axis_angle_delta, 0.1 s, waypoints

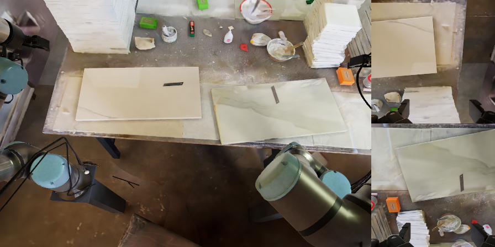R 374 -560 396, 46 3 -89, 0 100 3, 88. L 376 563 406, 47 2 -88, 0 100 2, 88. Camera -198 11 1064, 43 2 -90, 6 -100 1

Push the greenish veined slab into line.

right position: 4.2 -2.7 -3.0
